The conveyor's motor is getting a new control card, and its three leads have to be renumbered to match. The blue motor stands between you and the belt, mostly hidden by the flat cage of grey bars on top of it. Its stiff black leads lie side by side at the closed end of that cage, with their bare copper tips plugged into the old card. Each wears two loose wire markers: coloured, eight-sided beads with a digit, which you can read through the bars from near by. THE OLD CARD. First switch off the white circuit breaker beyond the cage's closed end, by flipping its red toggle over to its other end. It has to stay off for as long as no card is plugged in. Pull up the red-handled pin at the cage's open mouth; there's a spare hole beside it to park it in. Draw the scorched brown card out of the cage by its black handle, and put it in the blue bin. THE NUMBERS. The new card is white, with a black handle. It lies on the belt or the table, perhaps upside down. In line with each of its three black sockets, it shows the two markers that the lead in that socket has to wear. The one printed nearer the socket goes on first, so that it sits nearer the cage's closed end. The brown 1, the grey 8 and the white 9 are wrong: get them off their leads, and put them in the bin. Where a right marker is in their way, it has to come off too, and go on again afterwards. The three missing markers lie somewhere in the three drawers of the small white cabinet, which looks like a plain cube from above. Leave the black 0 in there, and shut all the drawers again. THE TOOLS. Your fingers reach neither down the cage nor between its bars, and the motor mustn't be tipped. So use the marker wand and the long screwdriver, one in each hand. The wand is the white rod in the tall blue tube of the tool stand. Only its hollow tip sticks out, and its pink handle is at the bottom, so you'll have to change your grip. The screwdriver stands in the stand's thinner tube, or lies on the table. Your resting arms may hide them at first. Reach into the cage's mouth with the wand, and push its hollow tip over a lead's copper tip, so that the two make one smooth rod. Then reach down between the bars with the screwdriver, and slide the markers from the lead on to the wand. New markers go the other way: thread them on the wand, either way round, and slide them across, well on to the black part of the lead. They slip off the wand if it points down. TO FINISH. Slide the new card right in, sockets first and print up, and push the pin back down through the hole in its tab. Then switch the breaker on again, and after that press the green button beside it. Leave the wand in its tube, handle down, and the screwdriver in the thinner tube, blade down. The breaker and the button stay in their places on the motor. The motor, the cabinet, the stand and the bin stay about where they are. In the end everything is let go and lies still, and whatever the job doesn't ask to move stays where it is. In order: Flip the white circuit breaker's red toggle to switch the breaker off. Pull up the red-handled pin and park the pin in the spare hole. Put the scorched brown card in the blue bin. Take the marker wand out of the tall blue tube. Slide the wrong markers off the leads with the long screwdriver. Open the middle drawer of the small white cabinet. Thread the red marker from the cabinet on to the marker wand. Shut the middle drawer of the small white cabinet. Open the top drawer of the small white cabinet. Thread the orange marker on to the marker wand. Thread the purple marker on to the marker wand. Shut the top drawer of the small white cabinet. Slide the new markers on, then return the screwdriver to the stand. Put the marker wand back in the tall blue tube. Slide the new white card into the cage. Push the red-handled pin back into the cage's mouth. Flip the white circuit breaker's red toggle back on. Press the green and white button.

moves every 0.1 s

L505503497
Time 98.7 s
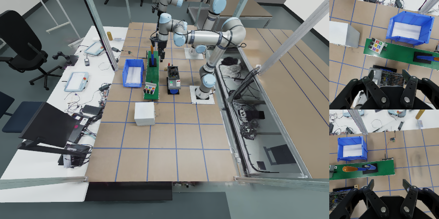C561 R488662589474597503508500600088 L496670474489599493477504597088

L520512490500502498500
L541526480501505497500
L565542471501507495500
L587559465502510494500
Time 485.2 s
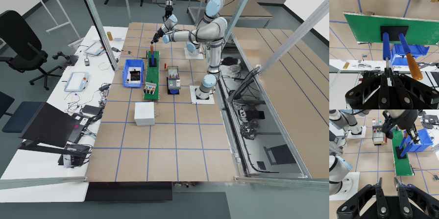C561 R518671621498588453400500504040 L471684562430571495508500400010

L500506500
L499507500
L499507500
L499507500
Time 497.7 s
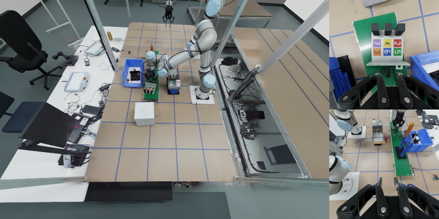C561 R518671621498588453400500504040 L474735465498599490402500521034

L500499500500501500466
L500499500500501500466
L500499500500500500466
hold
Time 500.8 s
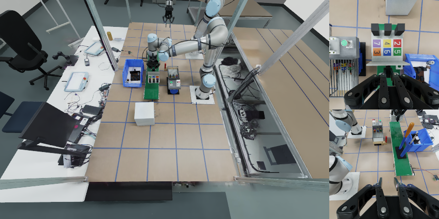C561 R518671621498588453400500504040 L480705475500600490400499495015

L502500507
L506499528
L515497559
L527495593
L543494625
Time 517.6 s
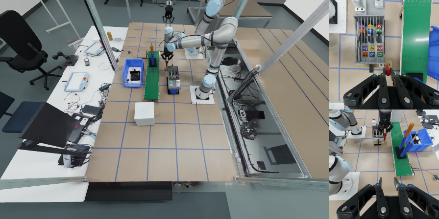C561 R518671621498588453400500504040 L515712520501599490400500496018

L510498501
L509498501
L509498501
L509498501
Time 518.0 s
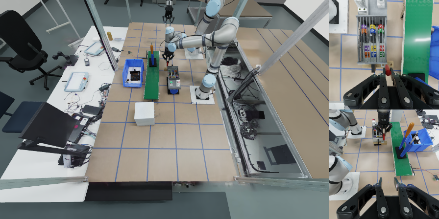C561 R518671621498588453400500504040 L518712520501599490400500496018

L508498501
L507498501
L506499501
L505499501
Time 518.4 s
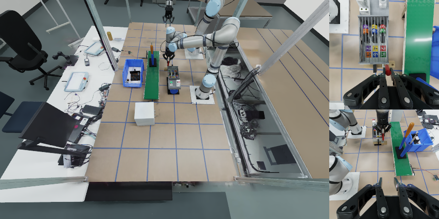C561 R518671621498588453400500504040 L519712520501599490400500496018

L505499501
L505499501
L505499501
L505499501
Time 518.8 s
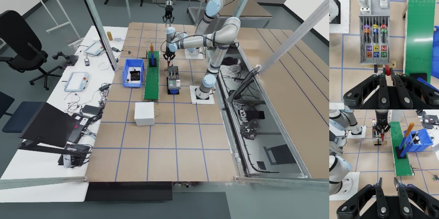C561 R518671621498588453400500504040 L520712520501599490400500496018

L504499501
L503499501
L502500501
L502501501
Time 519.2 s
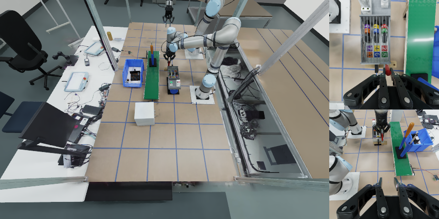C561 R518671621498588453400500504040 L521713520501599490400500496018

L502502501
L502502501
L501502501
hold
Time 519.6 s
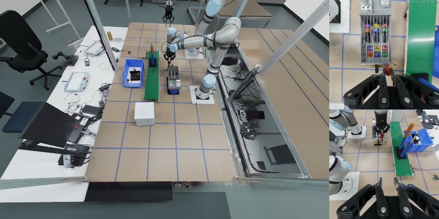C561 R518671621498588453400500504040 L521713520501599490400500496018

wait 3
L500501500
L500502500
L500503500
L500504500
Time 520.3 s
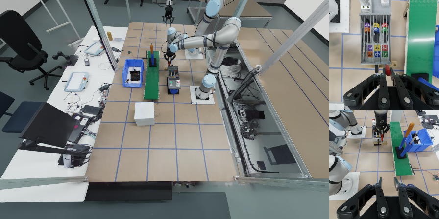C561 R518671621498588453400500504040 L521713520500599490400500496018

L500504500
L500505500
L500505500
L500504500
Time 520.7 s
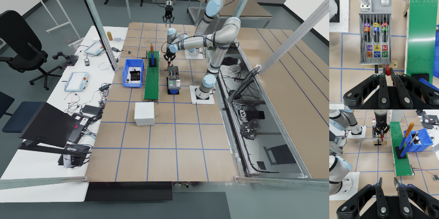C561 R518671621498588453400500504040 L521714520500599490400500496018

L500504500
L500504500
L500504500
L500504499
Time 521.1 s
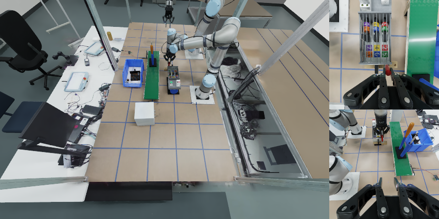C561 R518671621498588453400500504040 L521715520500599490400500496018

L500504499
L500505500
L500505500
L500504500
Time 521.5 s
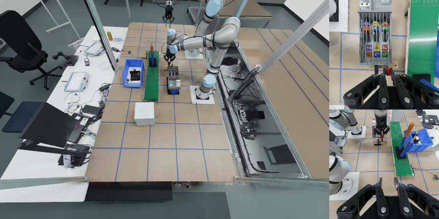C561 R518671621498588453400500504040 L522716520500599490400500496018

L500504500
L500504500
L500504500
L500504500
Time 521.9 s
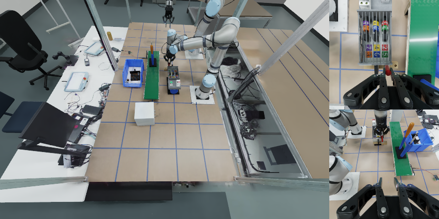C561 R518671621498588453400500504040 L522717520500599490400500496018

L500504500
L500505499
L500505499
L500504499
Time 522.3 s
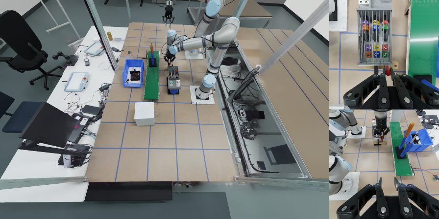C561 R518671621498588453400500504040 L522718520500599490400500496018

L500504500
L500504500
L500504500
L500504500
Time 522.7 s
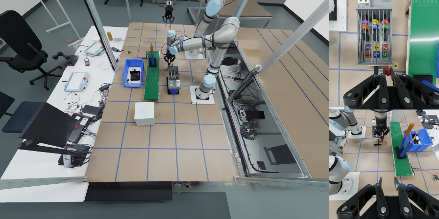C561 R518671621498588453400500504040 L521719520500600490400500496018

L500505499
L500500500
hold
L501499500
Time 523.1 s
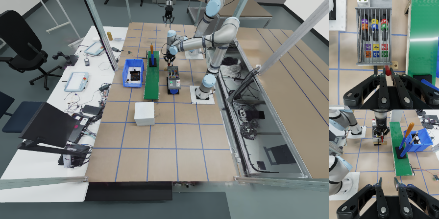C561 R518671621498588453400500504040 L521719520500600490400499496017

hold
hold
hold
hold
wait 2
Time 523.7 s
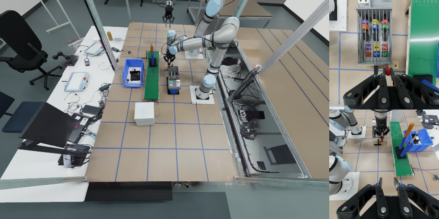C561 R518671621498588453400500504040 L521718520500599490400500496017

L500500500500500501518
L500500500500500501518
L499500500500500501518
L499500500500500501518
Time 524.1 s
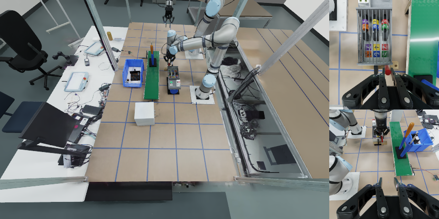C561 R518671621498588453400500504040 L521719520500599490400500496029

L499500499501500500514
hold
hold
hold
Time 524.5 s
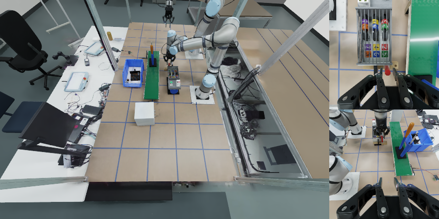C561 R518671621498588453400500504040 L521719520500600490400500496035

hold
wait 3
L501486500
L501471500
L501467499499497501524
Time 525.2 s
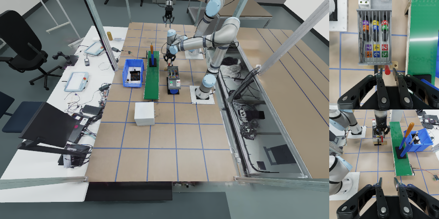C561 R518671621498588453400500504040 L521716520500600491400500496035

L501468498499495501524
L502476495499491502524
L502483493499488502524
L503489490499483503510
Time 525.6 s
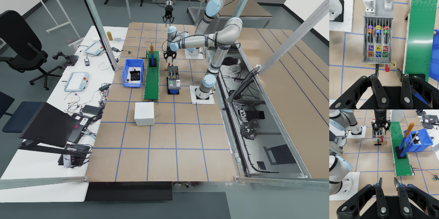C561 R518671621498588453400500504040 L522710519500600490401499490059

L504494488498480504500
L504496488498479504500
L505499487498479504500
L504500488498480503500
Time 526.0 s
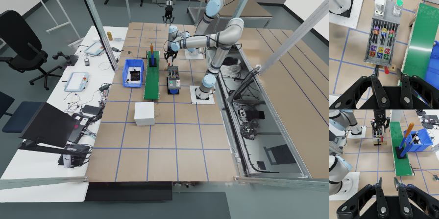C561 R518671621498588453400500504040 L523708516499599489404496473059

L504500488499481503500
L503500490499483503500
L503500490499484503500
L503500491499485503500
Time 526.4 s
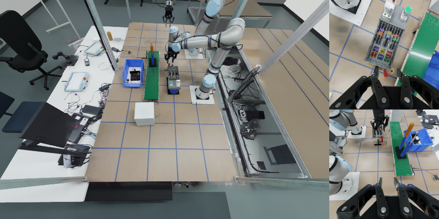C561 R518671621498588453400500504040 L524708514498599487409493460059

L502500492499487502500
L502500493499488502500
L502500493499489502500
L502500494499490502500
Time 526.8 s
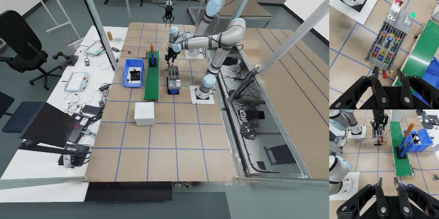C561 R518671621498588453400500504040 L524708512498599487414491450059

L502500494499491501500
L502500495499492501500
L501500495500493501500
L501501496500493501500
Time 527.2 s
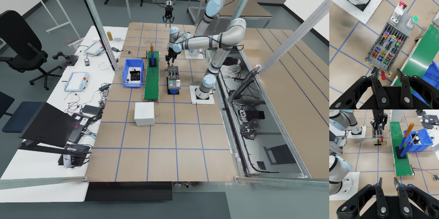C561 R518671621498588453400500504040 L525708511498599486417490445059

L501501496500493501500
L501501496499493501500
L501500496499493501500
L501500496499493502500
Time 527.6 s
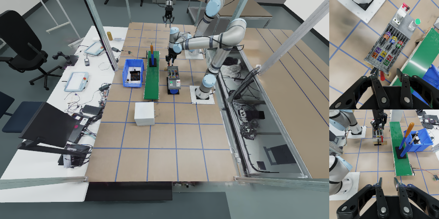C561 R518671621498588453400500504040 L525708510498599486421489440059

L502500496499493501500
L502500496499493501500
L502500496500494501500
L502500496500495501500
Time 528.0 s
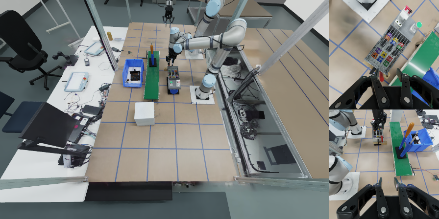C561 R518671621498588453400500504040 L525708509498599485424488436059

L501500497500496501500
L501500498
hold
hold
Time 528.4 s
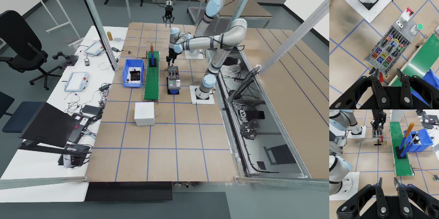C561 R518671621498588453400500504040 L526708508498599485426488434059

L500498485499494501500
L504492449499480503500
L515486404497461506500
L532485365496443509500
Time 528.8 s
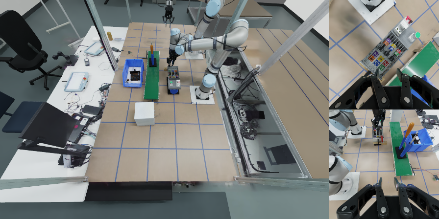C561 R518671621498588453400500504040 L526707498497599484437486424059

L531488384497450508500
L547494379496443509500
L554501392496444509500
L552504410496451507500
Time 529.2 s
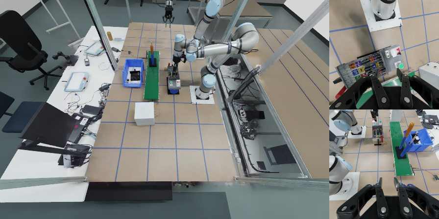C561 R518671621498588453400500504040 L534704471498598480473480406059

L540505437497464505500
L527504462498478503500
L515503481499488501500
L508502491499494501500
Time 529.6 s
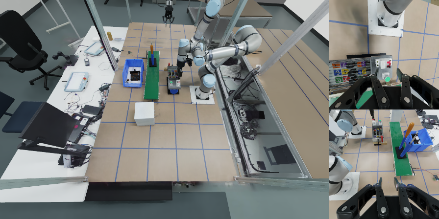C561 R518671621498588453400500504040 L543705456500597477503477403059

L504501496
L502501498
hold
hold
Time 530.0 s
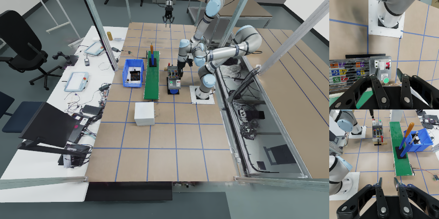C561 R518671621498588453400500504040 L544705455500597477505477403059

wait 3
L499504501
L499508501
L500513501
L500516501
L501517500500501499500
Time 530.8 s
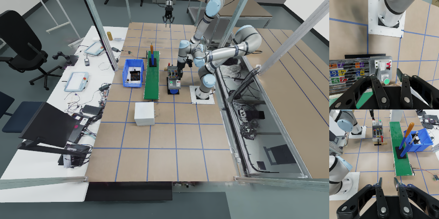C561 R518671621498588453400500504040 L544708455500597477505477403059

L501518500
L501518500
L501518500
L501516500
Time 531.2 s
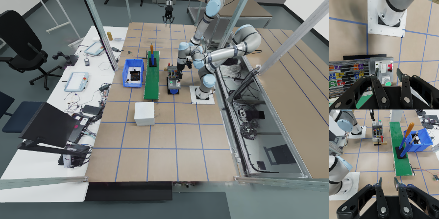C561 R518671621498588453400500504040 L544712455500597477504477403059

L501514500
L501513500
L500512500
L500509500
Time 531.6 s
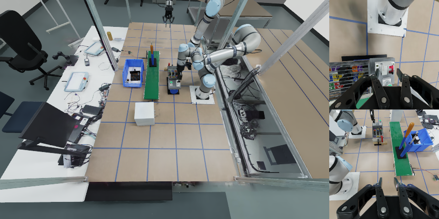C561 R518671621498588453400500504040 L544715455500597477504477403059

L500506500
L500504500500500500473
L501502500500500500473
L501501500500500500473
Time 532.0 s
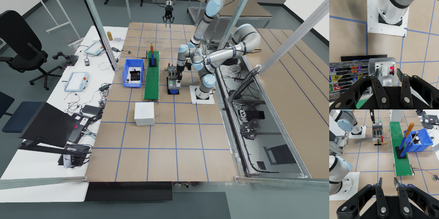C561 R518671621498588453400500504040 L544716455500597477504477403052

hold
L500500500500500500487
L500500500500500499489
L500500500500500499489
L500500500500500499489
hold
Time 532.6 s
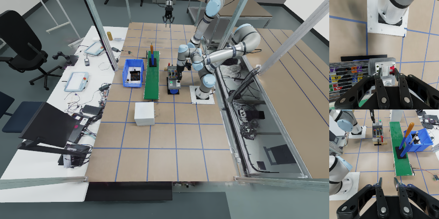C561 R518671621498588453400500504040 L544716455501597477504477403043

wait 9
L501499501496500500490
L501499501493500500490
L501498502489500500490
L500498502487500499490
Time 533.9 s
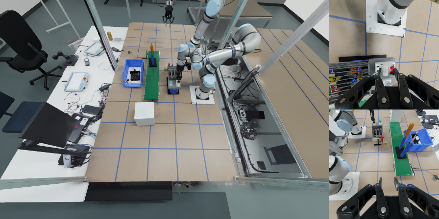C561 R518671621498588453400500504040 L544716456501596472504472404043

L500498503487500499490
L500498504488500499490
L500498504491500499490
L500498505494500500490
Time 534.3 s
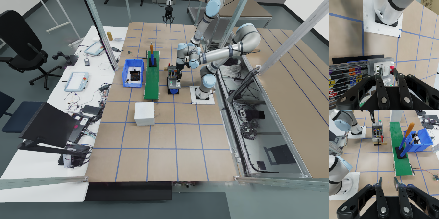C561 R518671621498588453400500504040 L544716456501593462503462407040

L500498504497500500490
L501499503499500500494
L501500502500499500517
L503497501500499500519
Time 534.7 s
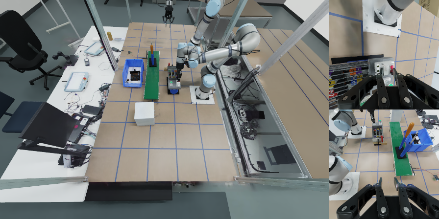C561 R518671621498588453400500504040 L544715457501592461503461408035

L503498501500499500520
L503498501500500499520
L501498501500500500507
L501498501
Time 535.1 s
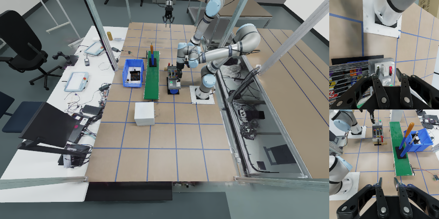C561 R518671621498588453400500504040 L545715457502592461503460408054

L500498500
L500498500
L500498500
hold
hold
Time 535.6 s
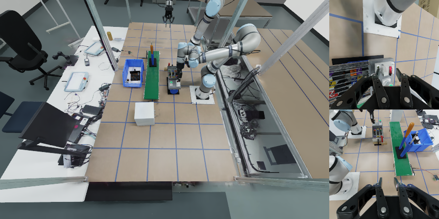C561 R518671621498588453400500504040 L545715457501592461504461408054

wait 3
L500492500
L500483500
L500474500
L500469500
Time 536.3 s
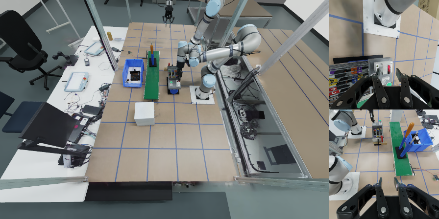C561 R518671621498588453400500504040 L545711457501592461504461408054

L500475500
L500482500
L500490500
L500495500
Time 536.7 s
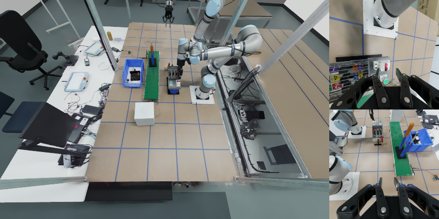C561 R518671621498588453400500504040 L545706457501592461504461408054

L500498500
hold
hold
hold
hold
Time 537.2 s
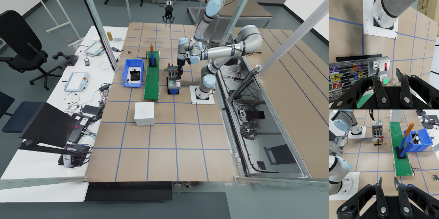C561 R518671621498588453400500504040 L545706457501592461504461408054

L496501499503500500460
L491502498506500500460
L487503497509500500460
L484503496511500500490
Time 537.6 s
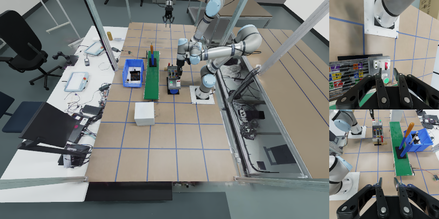C561 R518671621498588453400500504040 L543706457502593464504464407032

L483504495512500501460
L482504495512500501476
L481504495512500501485
L481504495512500501485
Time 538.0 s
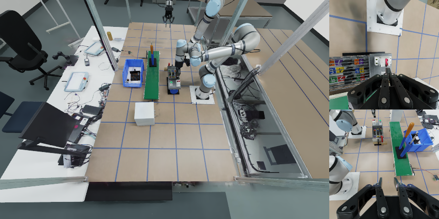C561 R518671621498588453400500504040 L540707456501596473504473404003

L481504495512500501500
L481504495512500500500
L481504495513500500500
L482504495513500500500
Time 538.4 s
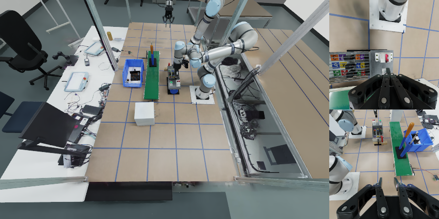C561 R518671621498588453400500504040 L535708455501598482504482402000

L486504496510500501500
L486504496509500501500
L487504496508500501500
L488503496507500500500
